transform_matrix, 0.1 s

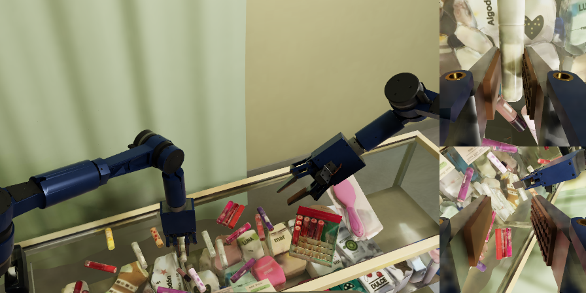R 518 -125 243, -9 74 -67, 37 65 67, 31. L 519 134 28, 0 0 -100, 12 -99 0, 15. Camera -120 30 936, 76 0 -65, -1 -100 -2
right matrix: -0.923 0.375 -0.091 0.518 0.190 0.646 0.740 -0.125 0.336 0.665 -0.667 0.243; gripper: 0.031
left matrix: 0.993 0.115 0.000 0.519 0.115 -0.993 0.001 0.134 0.000 -0.001 -1.000 0.028; gripper: 0.015

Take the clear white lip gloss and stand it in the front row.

right matrix: -0.923 0.374 -0.091 0.518 0.189 0.647 0.739 -0.125 0.335 0.665 -0.667 0.243; gripper: 0.032
left matrix: 0.996 0.084 0.026 0.520 0.084 -0.996 -0.001 0.130 0.025 0.003 -1.000 0.046; gripper: 0.009
